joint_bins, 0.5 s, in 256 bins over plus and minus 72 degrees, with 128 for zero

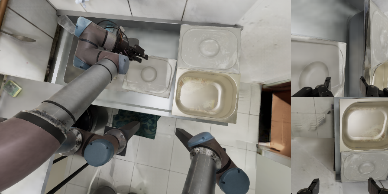R joints 45 -126 111 -94 -70 -40, 378 -346 418, 47 3 -88, 0 100 3, 88. L joints 84 -76 118 -137 -139 -187, 496 175 153, -3 -75 -66, 1 -66 75, 57. Camera 232 66 752, 10 10 -99, 16 -98 -9

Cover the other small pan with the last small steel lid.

128 128 128 128 128 128 255 150 143 120 146 131 163 168
